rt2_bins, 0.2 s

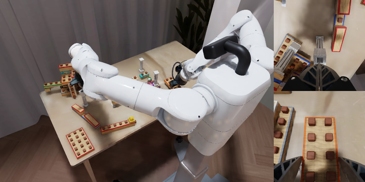R 398 -214 42, 49 -7 -87, -14 -99 0, 63. L 600 325 174, 24 7 -97, -27 96 1, 0. Camera -238 542 957, 57 -40 -71, -58 -82 0

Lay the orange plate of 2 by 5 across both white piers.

0 128 133 161 129 128 126 191 128 128 128 128 128 128 255
